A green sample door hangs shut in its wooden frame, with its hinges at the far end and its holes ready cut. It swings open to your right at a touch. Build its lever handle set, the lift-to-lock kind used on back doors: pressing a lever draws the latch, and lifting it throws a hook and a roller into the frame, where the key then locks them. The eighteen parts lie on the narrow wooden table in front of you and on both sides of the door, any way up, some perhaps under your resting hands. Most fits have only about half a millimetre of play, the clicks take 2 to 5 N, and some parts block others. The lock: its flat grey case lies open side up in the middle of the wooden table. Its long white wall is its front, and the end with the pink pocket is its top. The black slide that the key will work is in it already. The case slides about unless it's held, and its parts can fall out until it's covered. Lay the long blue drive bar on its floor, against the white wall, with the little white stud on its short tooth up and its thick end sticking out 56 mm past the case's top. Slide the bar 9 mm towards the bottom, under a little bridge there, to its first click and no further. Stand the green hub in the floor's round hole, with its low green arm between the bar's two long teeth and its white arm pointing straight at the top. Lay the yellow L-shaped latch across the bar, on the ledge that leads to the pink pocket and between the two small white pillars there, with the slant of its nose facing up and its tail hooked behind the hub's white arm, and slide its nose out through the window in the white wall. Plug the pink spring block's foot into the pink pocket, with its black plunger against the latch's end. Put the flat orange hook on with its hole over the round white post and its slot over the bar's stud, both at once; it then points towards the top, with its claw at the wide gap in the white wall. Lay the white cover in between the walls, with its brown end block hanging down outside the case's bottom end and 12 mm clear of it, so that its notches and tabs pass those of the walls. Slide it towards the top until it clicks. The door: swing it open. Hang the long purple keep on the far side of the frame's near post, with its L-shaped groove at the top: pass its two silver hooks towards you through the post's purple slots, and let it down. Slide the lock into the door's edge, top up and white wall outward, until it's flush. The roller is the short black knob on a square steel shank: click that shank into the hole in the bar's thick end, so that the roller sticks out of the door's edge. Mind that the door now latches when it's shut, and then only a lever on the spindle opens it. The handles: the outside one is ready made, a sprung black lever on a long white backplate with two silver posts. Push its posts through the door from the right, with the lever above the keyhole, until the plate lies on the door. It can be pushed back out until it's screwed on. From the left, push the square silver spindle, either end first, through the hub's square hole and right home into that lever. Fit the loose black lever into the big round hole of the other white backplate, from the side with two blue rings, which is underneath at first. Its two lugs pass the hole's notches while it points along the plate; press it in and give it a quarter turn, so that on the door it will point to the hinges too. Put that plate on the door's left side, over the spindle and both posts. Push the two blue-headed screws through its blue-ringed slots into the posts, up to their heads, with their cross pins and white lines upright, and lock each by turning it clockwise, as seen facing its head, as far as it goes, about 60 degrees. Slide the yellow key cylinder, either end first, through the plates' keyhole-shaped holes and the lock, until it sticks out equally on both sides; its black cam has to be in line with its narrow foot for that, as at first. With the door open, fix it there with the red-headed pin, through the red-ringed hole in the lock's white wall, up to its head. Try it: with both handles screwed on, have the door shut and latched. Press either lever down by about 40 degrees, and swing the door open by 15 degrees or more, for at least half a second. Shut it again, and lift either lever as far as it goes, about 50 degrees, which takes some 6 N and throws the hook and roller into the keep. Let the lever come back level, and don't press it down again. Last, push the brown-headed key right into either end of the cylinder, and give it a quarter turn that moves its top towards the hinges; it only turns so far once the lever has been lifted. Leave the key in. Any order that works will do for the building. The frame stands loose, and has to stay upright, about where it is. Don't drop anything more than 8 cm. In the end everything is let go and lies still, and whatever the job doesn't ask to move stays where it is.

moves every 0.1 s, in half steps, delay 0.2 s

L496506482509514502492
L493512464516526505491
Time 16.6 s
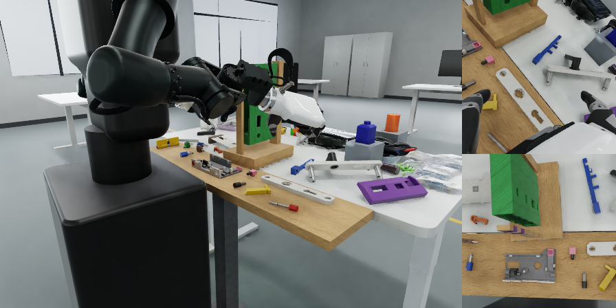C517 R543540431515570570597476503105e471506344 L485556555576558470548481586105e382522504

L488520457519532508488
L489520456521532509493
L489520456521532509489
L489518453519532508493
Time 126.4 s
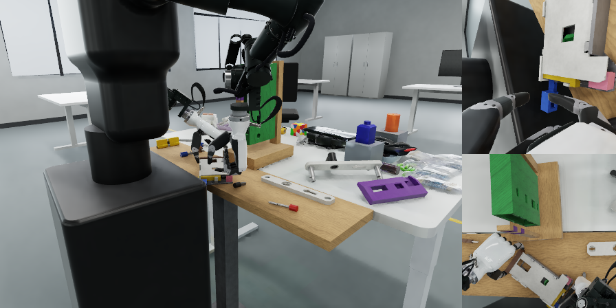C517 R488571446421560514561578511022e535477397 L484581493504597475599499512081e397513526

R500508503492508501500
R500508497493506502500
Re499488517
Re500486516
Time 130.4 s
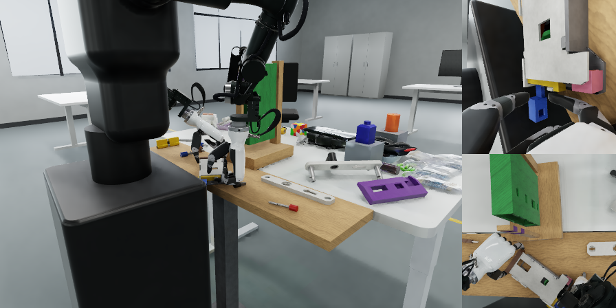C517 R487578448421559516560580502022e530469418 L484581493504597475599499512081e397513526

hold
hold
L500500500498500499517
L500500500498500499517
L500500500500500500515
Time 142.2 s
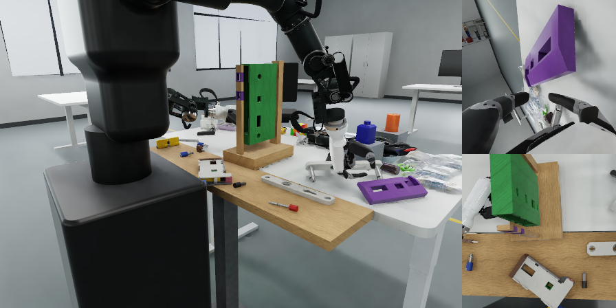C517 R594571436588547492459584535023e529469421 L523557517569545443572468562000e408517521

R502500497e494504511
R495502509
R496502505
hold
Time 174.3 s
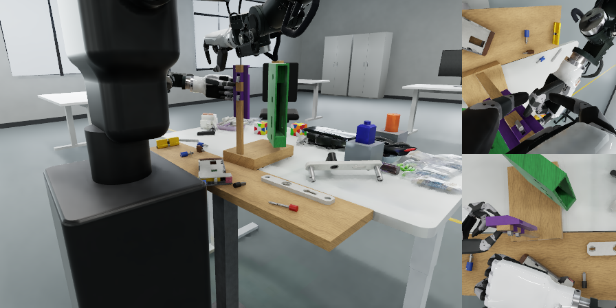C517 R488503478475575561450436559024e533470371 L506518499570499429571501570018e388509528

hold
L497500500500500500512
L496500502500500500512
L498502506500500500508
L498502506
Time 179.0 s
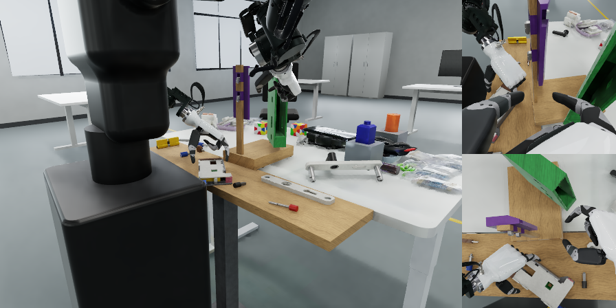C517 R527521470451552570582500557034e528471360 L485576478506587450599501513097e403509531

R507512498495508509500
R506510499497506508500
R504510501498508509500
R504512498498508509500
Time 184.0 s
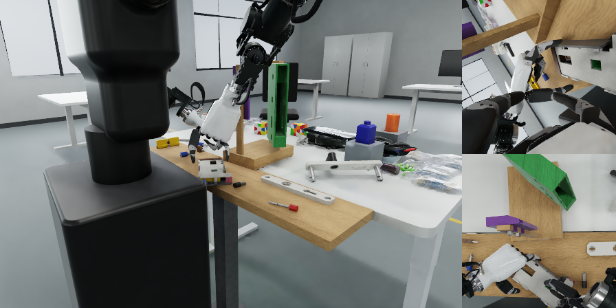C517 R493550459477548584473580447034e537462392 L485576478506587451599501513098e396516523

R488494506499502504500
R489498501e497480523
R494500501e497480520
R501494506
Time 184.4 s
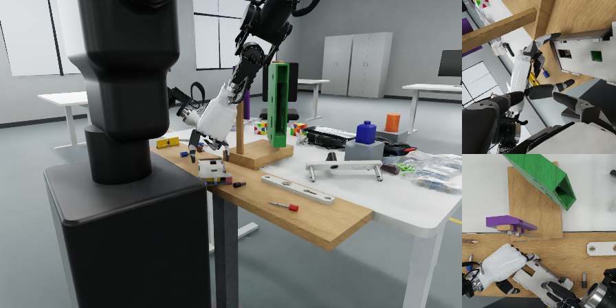C517 R491549459477549584469578446034e536459395 L485576478506587451599501513098e396516523

hold
hold
hold
L501506498
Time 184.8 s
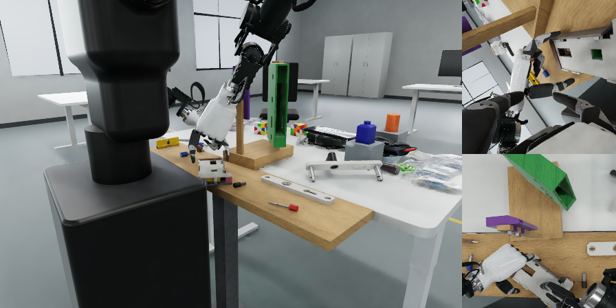C517 R491549459476549584469578446034e536456397 L485576478506587451599501513098e396516522

L501510498
L500512497
L498514496
L499514494
L501512496
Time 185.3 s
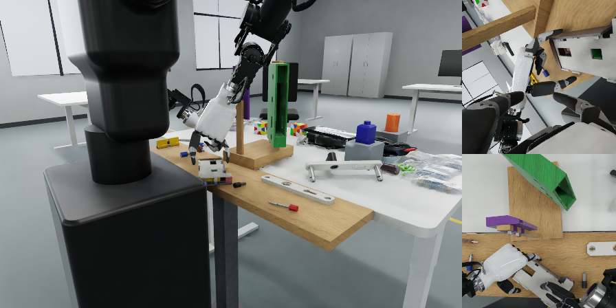C517 R490549459476548584469578446034e536456397 L485577477506587451599501513098e396516522

L500512497
L500512497
L500508497
hold
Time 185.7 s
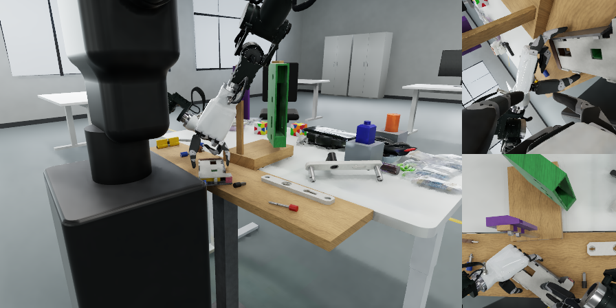C517 R490549459476548584469578446034e536456397 L485580477506587451599501513098e396517521

hold
hold
L498500499500500500460
L498500499500500500460
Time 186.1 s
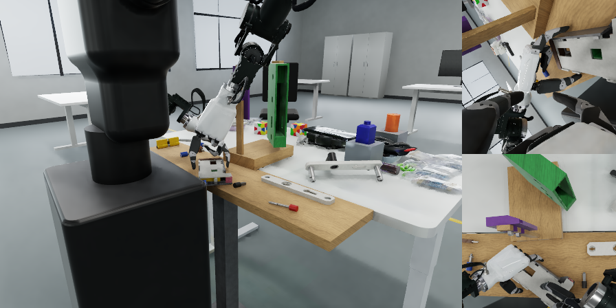C517 R490549459476548584469578446034e536456397 L485581477506587451599501513098e397517521

L500500500500500500460
L500500500500500500460
L500500500500500500460
L500500500500500500460
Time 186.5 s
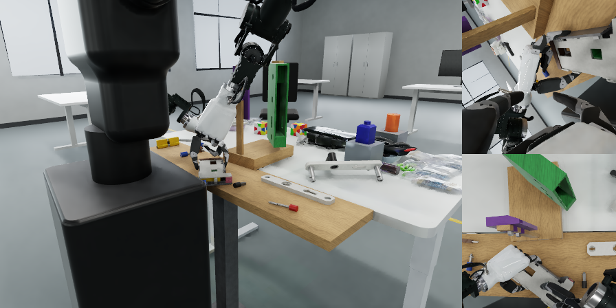C517 R490549459476548584469578446034e536456397 L485581477506587451599501513081e396517521

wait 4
R489490501500502500509 L499472502498498503490
R479480501500502500509 L500444503493494505490
R483484502500500500506e494474521 L508450503494496501490
R486484502500498500506e493468525 L506472505488490506490
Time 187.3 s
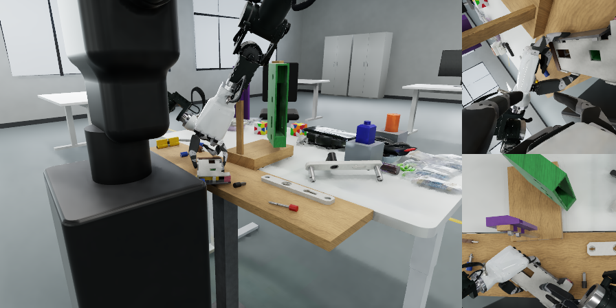C517 R489548459477549584469578446038e536456398 L484578476504586450599504514081e396517521

R478474505501498498506 L500482510479482514490
R482484504500498500505 L503480512475478516490
R493494502 L503482512474478517490
Re494484518 L503484512475478519490e496512482
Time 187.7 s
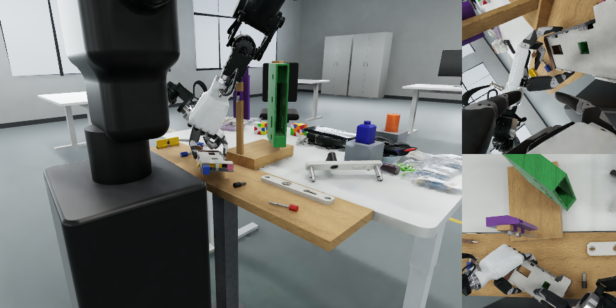C517 R486544459477549584468578446040e535451401 L484572478503580440597513522081e395516521

Re492480519 L502484514475478519490e496512482
R499496507 L500484510472478519490
L500484513474478517490
L502484514474478517490
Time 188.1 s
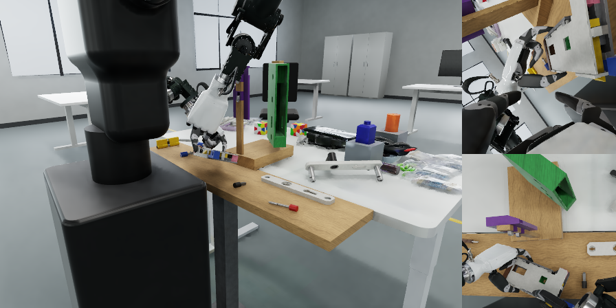C517 R485544459477549584468578446041e534449403 L483569480502568427589532532081e395518520

L501486511475478519490
Re493486515 L501486511476480517490e525442581
Re493486515 L500490523486486514490
L505490517487488510490
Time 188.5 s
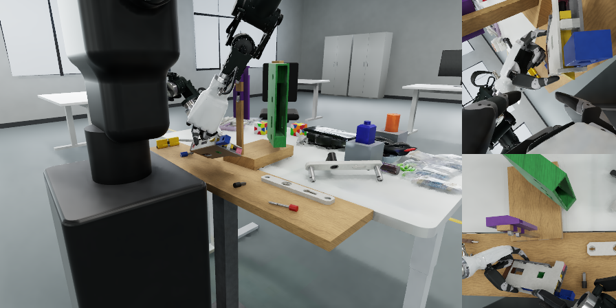C517 R485544459477549584468578446041e534449403 L483567481507552415577551537081e396515523

L503490510486488512490
L503488510484486513490e512470530
L503488512486486512490
L504492511492492504490
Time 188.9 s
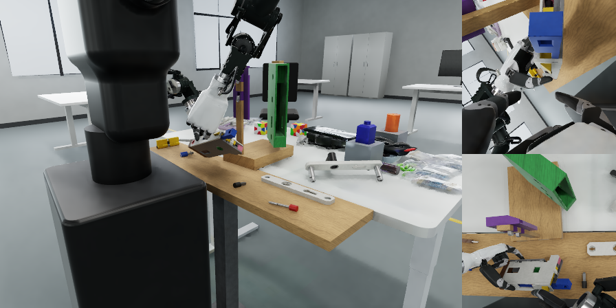C517 R485544460476549584469578446041e533447405 L482565483510543410568563538081e399509531

L503496505
L504496501
L503496500
L503496500
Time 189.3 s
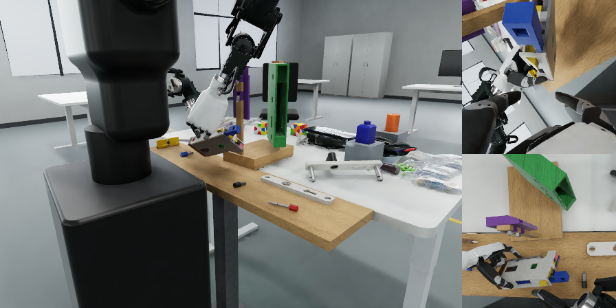C517 R485544460476549584469578446041e533447405 L482564484513539409564567538081e399506534

L503496500
L503498500
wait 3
R500516516
R502528530
R499530530
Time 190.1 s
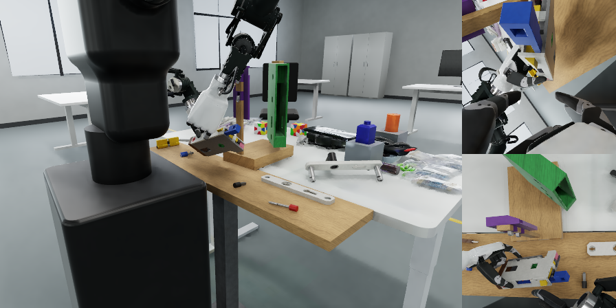C517 R486544460477549584469578446041e533448405 L483564484513538409564567538081e399506534

R498518516
R497516513502500501500
R498516516
R498516516e493510522
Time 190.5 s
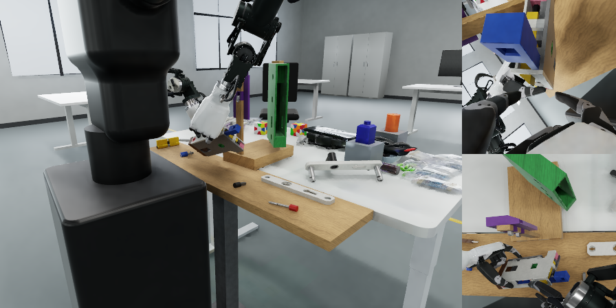C517 R486549465477549584469578446041e533451410 L483564484513538409564567538081e399506534

R497512513e494504521
R497508510
R498508509
R498508509
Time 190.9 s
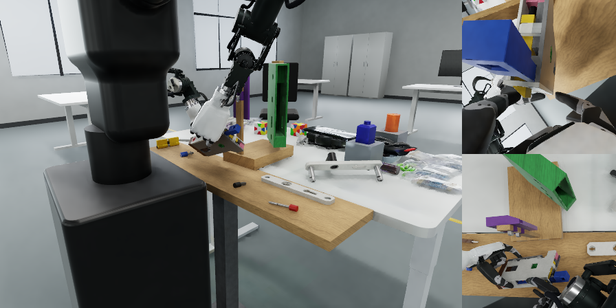C517 R486552468477548585468578447041e532453413 L483564484513538409564567538081e400506534

R498508509
R498508509
R498506503
hold
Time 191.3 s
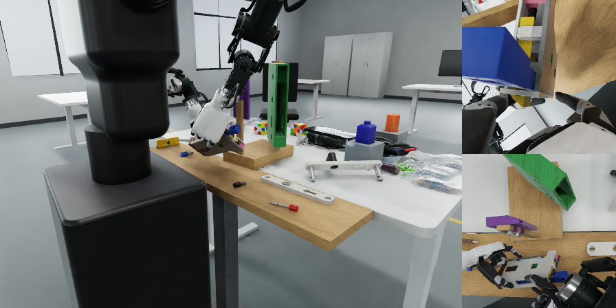C517 R486553470477548585468579447041e532455415 L483564484513538409564567538081e400506534

hold
hold
R499504504
R499506507
R501508508
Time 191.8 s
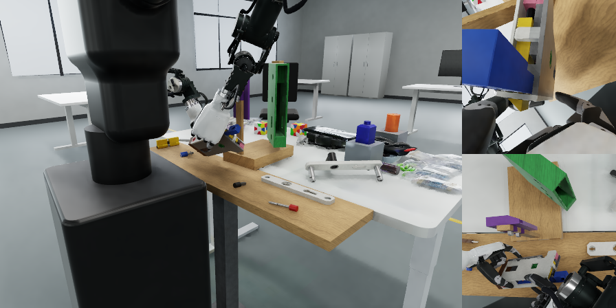C517 R486554470477548585468578447041e531455415 L483564484513538409564567538081e400506534

R499508507
R499508507
R499508507
R498508509
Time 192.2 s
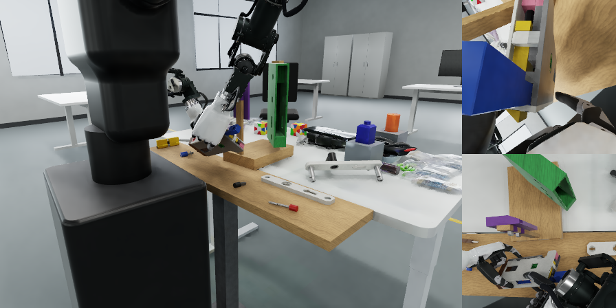C517 R487555472477548585468578447041e531457417 L483564484513538409564567538081e400506534

R498508509
R499508507
R501508508
R499506507
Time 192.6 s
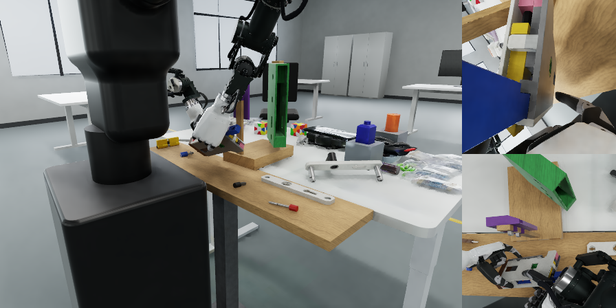C517 R487557473477548585468578447041e531458418 L483564484513538409564567538081e400506534

R499502504
hold
hold
hold
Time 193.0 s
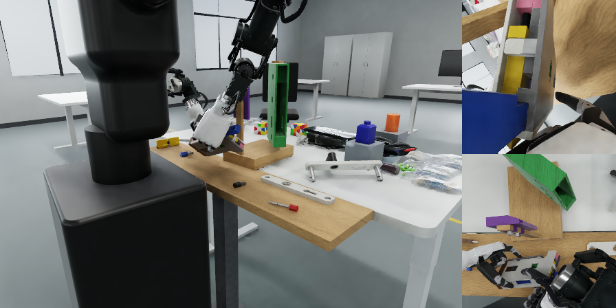C517 R487558474477548585468578447041e530459419 L483564484513538409564567538081e400506534

R500500500502502501460
R500500500500502500460
R500500500500500500479
R500500500500500500478
R500500500500500500478
